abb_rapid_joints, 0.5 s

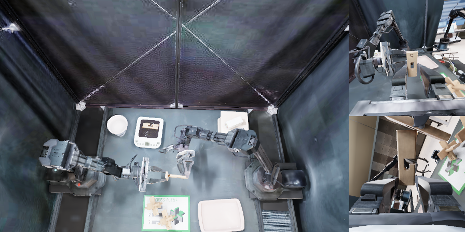R joints -27 35 2 76 108 -58, -20 -46 180, -100 5 1, 0 31 -95, 28. L joints -3 0 62 0 -64 2, -23 48 193, -7 -100 2, -100 7 -4, 28. Camera -222 7 1257, 43 0 -90, 2 -100 1
T_ROB_R: MoveAbsJ [-26.6,35.4,1.9,76.3,107.8,-58.3], vmax, fine, tool0;
T_ROB_R: g_MoveTo 27.8;
T_ROB_L: MoveAbsJ [-3.2,0.3,62.2,0.0,-64.4,2.4], vmax, fine, tool0;
T_ROB_L: g_MoveTo 28.1;

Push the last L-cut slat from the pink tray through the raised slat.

T_ROB_R: g_MoveTo 0.0;
T_ROB_L: MoveAbsJ [-3.4,-2.8,60.5,-0.6,-59.5,2.4], vmax, fine, tool0;
T_ROB_L: g_MoveTo 0.0;
